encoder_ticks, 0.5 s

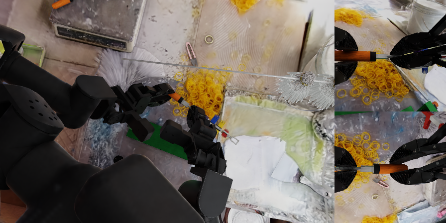R joints 2 -20 53 -118 61 36 47, 327 70 190, 44 50 -75, 84 7 54, 6. L joints -19 70 -81 -137 -12 48 13, 314 167 193, 69 -33 -65, -70 -5 -71, 20. Camera 144 18 1229, 12 11 -99, 67 -74 0
2069,1826,2648,700,2745,2454,2588,6,1835,2847,1130,486,1916,2591,2201,20

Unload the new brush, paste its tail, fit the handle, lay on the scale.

2070,1827,2651,696,2743,2450,2586,30,1834,2846,1128,482,1917,2583,2200,0
